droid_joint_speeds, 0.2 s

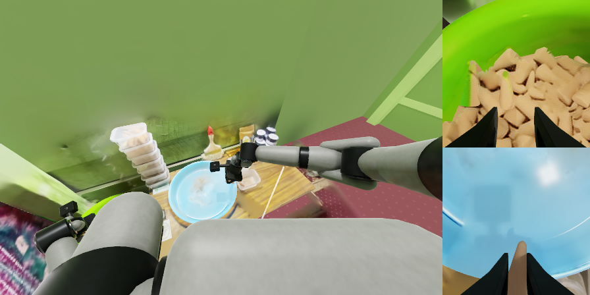R joints -44 22 -74 -94 5 51 -42, 425 29 412, -4 25 -97, 100 2 -4, 14. L joints 31 23 59 -107 20 63 -20, 244 600 369, 40 33 -85, 65 -76 1, 28. Torso joints 273. Base. Camera 64 59 1003, 71 1 -71, 0 -100 -1

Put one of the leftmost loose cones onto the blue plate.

[-0.27, 0.15, -0.17, 0.21, -0.29, -0.69, -0.45, 0.87, 0.00, -0.01, 0.00, 0.06, 0.00, -0.08, 0.00, 0.68, 0.000, 0.000, 0.000, 0.00]
